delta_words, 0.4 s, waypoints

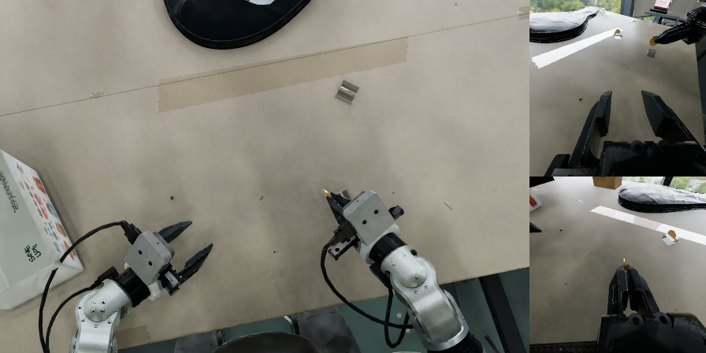R 98 952 156, -58 46 68, 76 1 65, 2. L -99 964 104, 70 36 62, 69 -11 -72, 42. Camera 1008, 0 98 20, 100 0 0

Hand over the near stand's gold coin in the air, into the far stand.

R left 23 up 10 near 5 tipaway 1 ccw 18 tipleft 2 close 2 L right 34 up 20 away 12 tipaway 2 cw 15 close 7
